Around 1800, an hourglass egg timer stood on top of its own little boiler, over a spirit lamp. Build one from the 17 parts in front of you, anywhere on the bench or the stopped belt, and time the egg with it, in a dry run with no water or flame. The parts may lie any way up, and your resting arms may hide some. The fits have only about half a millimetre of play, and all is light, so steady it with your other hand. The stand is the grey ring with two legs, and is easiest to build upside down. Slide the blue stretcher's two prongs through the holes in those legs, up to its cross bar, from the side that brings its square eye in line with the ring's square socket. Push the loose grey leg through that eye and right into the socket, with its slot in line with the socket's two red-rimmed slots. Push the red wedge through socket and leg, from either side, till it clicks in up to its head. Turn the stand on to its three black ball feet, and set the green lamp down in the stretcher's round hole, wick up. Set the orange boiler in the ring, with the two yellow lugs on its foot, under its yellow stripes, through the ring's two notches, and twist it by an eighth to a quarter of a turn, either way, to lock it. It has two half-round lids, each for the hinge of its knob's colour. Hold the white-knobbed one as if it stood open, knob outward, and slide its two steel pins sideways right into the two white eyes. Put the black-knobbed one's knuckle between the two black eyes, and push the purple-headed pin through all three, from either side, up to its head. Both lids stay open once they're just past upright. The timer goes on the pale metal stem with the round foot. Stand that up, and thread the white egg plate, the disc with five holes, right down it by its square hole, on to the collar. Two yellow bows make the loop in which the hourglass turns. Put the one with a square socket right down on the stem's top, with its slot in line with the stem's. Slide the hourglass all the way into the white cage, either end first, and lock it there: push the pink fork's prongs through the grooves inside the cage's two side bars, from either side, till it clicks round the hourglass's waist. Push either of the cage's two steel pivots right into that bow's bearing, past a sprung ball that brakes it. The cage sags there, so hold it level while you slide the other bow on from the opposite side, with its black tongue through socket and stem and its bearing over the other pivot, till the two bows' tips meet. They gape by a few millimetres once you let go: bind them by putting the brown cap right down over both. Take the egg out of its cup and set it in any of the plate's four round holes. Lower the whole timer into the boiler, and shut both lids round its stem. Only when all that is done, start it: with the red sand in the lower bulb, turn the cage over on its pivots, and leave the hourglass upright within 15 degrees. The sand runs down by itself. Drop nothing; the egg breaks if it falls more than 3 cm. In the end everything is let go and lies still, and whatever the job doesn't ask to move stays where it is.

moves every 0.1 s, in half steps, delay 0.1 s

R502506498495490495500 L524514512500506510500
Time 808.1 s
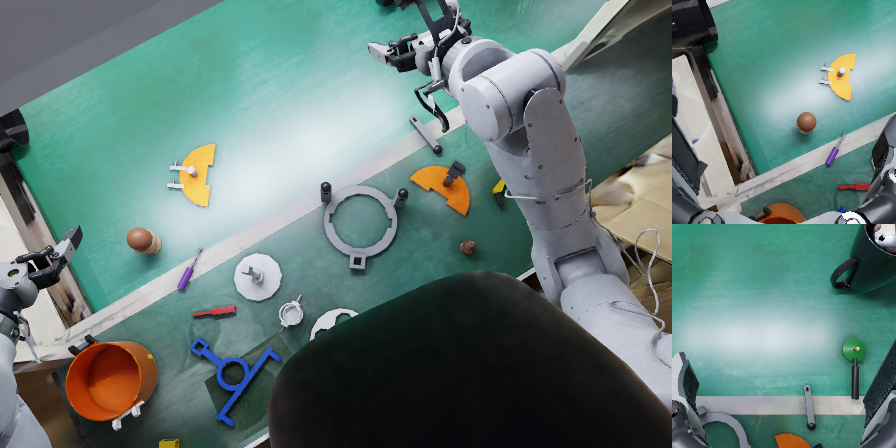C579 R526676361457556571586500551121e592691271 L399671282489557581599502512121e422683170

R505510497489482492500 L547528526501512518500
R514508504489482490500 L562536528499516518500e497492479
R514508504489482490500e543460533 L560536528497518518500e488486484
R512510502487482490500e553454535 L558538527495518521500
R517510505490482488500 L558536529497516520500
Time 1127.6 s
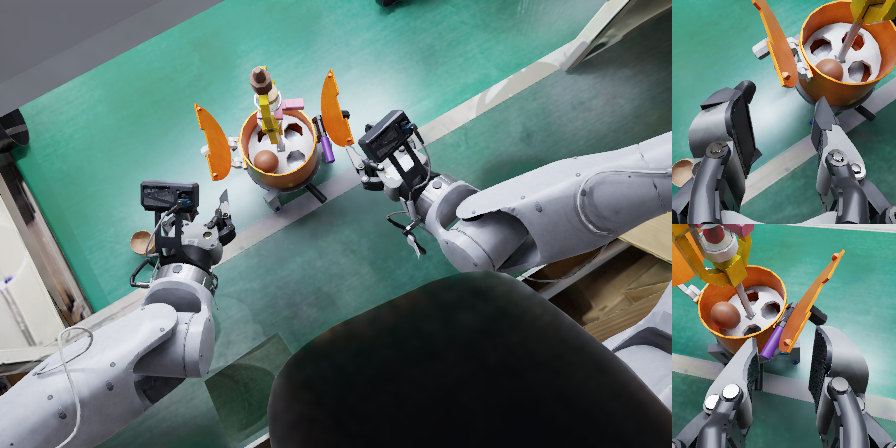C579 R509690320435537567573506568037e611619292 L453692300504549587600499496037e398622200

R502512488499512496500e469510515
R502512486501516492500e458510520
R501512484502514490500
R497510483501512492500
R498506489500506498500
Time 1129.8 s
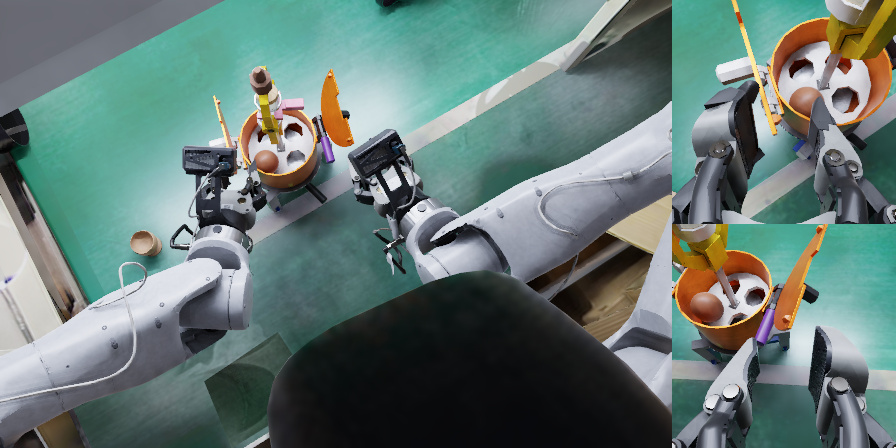C579 R510693317448540576583501556036e602624297 L464700314503550587600500497035e405628219

L507524509500500500536
L499524508500500500527
L497532504500500500532
L502540502500500500519
L510542485498502500511
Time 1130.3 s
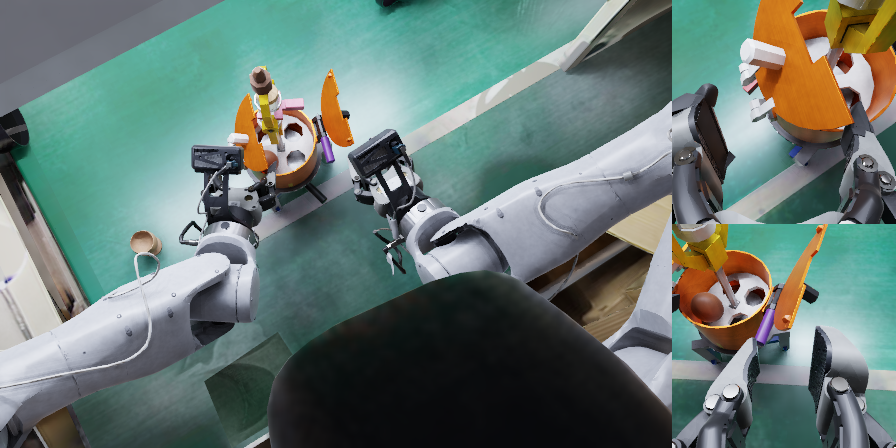C579 R510693317448540576583501556036e602624297 L465706316503549587600499497084e407632222

L513534472
L507506453
L501482441
L483458453500500500483
L469444467502500500483
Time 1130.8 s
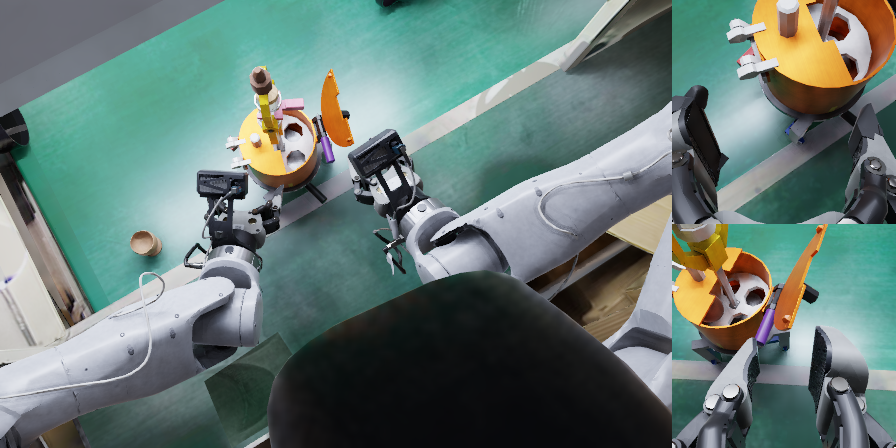C579 R510693317448540576583501556036e602624297 L465708307503550586600499496088e405633218

L452430482502500500465
L445424487500500500474e476434433
L464448498502500502485
L488478500
hold
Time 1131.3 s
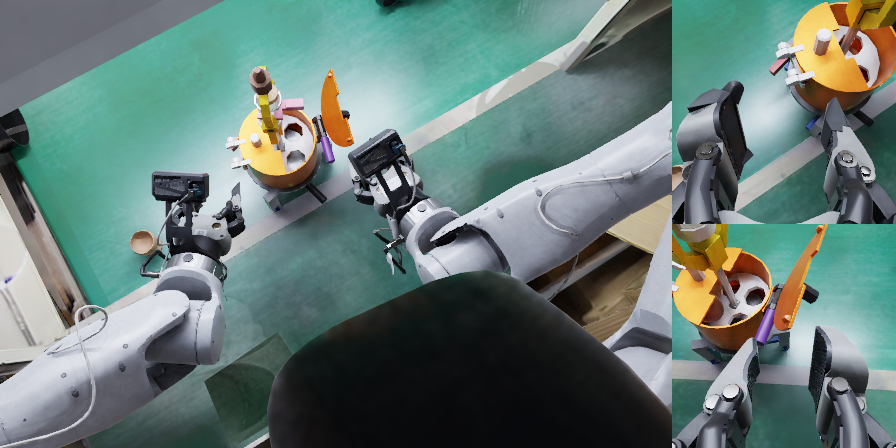C579 R510693317448540576583501556036e602624297 L456694303503550587600500497051e400622206

hold
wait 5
R490508513
R481518527
R476520537e450474508
R476522535e442466507
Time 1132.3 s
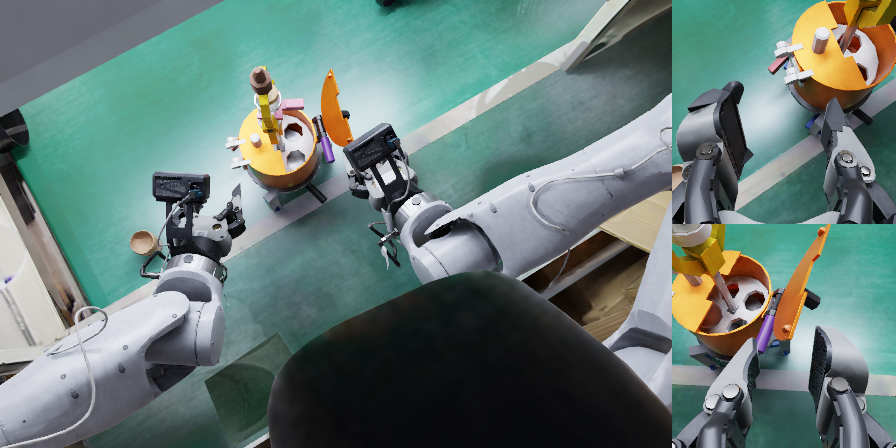C579 R508695320448541575583502556036e599624298 L456694303503550587600500496051e400621206

R466510523
R460506510
R452506494500498498495e436490506
R451506488500500498495e429486503
R450508484
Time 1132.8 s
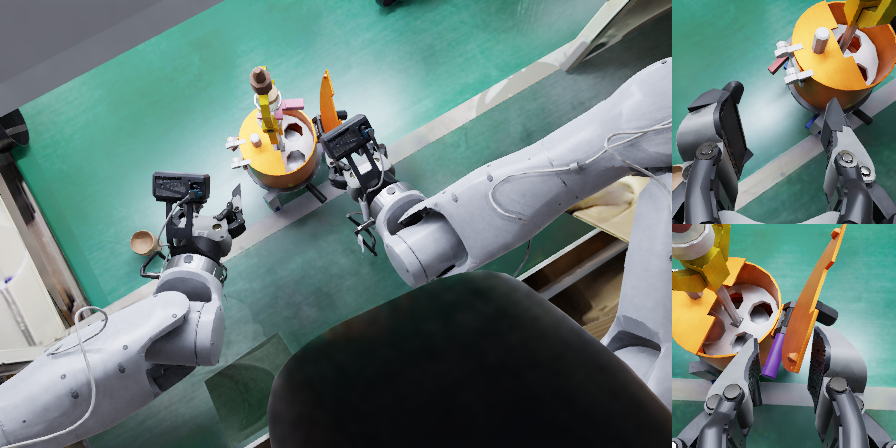C579 R499698324450541576583501555034e586620299 L456694303503550587600500496051e400621206

R452516484
R471524493498498500525e446496498
R484524501498498500525e450482494
R494520509502498498540
R500522510502500500527
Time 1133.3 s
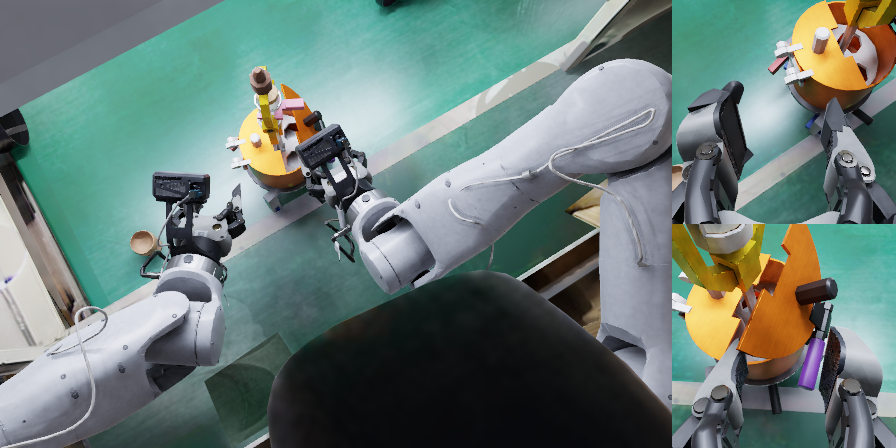C579 R492703322449542575583501556059e573620299 L456694303503550587600500496051e400621206

R499534504502500500526
R496544497500500500514e460518498
R504536476500500498507e462510496
R510516465
R507510469
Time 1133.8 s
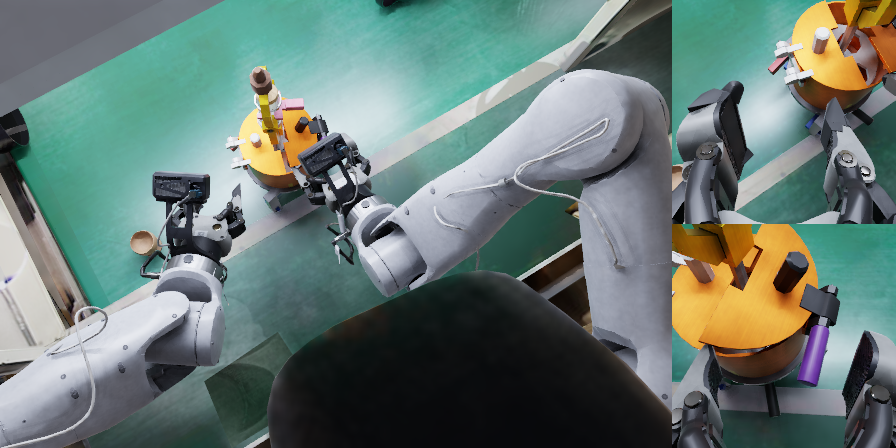C579 R493710321449540576583500556091e567623299 L456694303503550587600500496051e400621206

R510504477
R511496480
R511496480e494488497
R508494485e490484496
R506494487
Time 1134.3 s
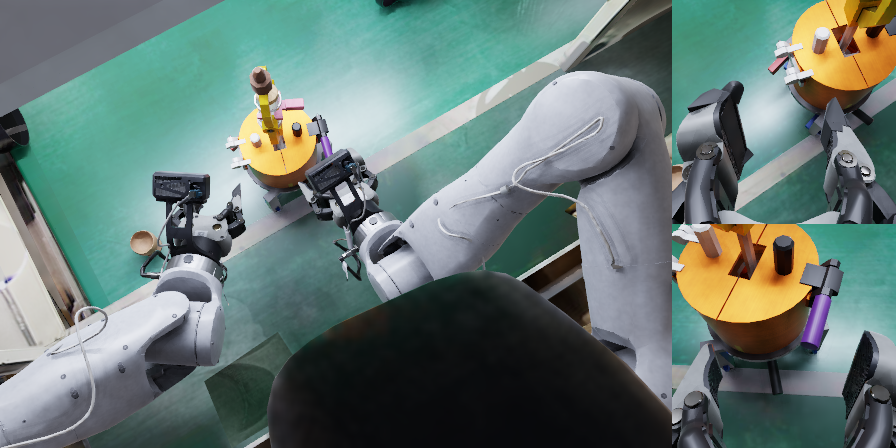C579 R495710316449541576583500556091e567623299 L456694303503550587600500496051e400621206

R506494487
R508496487
R508496489
R505498495e494490497
Re492490497
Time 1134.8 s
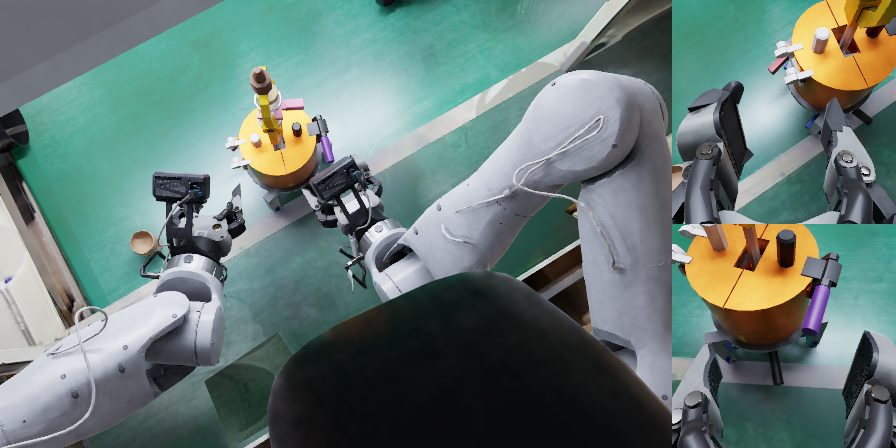C579 R497709313449541576583500556091e567622299 L456694303503550587600500496051e400621206

hold
hold
hold
R496484514501484506500
R494466527504468511500
R505454545508468511500
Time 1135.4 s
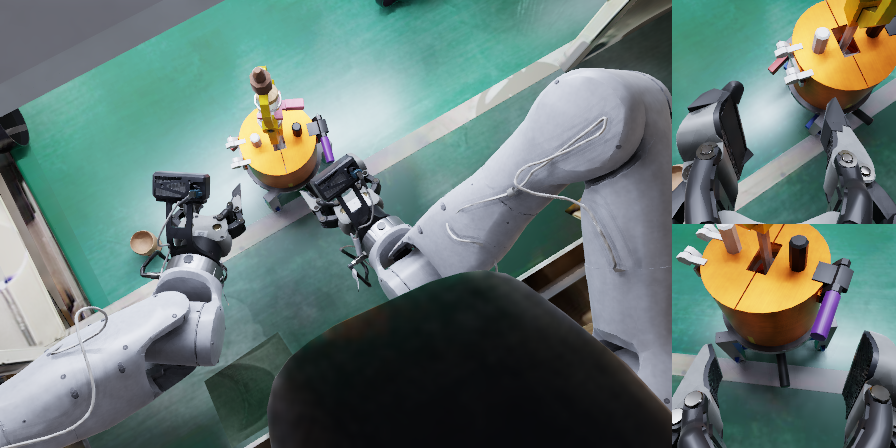C579 R495707313440539570577503564091e568618298 L456694303503550587600500496051e400621206

R505454545508468511500
R503456545508466513488
R503456547510468514488
R505456547510468512483
R503456547508466511489
